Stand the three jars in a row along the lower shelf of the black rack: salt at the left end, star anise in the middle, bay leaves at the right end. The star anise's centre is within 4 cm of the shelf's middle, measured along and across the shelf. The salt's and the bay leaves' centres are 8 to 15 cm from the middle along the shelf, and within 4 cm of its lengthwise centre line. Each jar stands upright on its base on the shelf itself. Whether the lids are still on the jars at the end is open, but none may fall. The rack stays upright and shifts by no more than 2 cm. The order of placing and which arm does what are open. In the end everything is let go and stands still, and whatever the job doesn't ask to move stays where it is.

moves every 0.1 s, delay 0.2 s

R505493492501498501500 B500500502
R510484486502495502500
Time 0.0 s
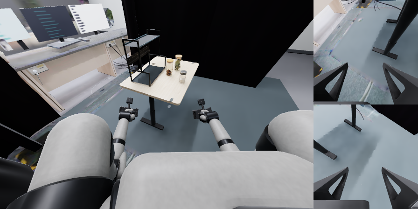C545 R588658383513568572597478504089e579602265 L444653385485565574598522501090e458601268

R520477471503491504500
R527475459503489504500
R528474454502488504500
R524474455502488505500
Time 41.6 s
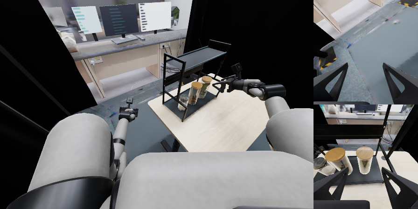C545 R595590385450538578584499554088e603586262 L442654385486565574598522500090e455602268

hold
hold
hold
hold
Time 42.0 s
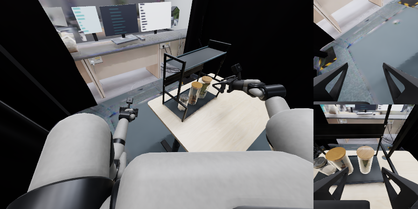C545 R595591385450538578584500554088e603586261 L442654385486565574598522500090e455602268

hold
hold
hold
hold
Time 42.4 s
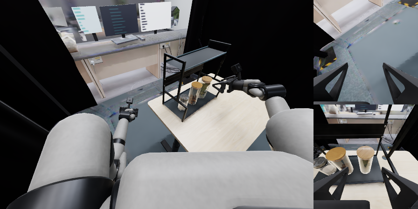C545 R595591385450538578584500554088e603586261 L442654385486565574598522500090e455602268

hold
hold
hold
hold
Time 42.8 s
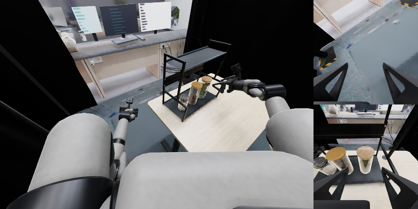C545 R595591385450538578584500554088e603586261 L442654385486565574598522500090e455602268

hold
hold
hold
hold
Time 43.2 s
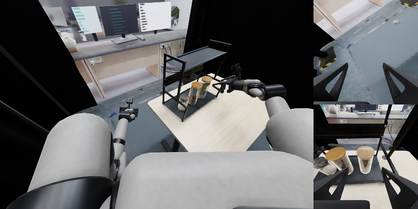C545 R595591385450538578584500554088e603586261 L442654385486565574598522500090e455602268

done
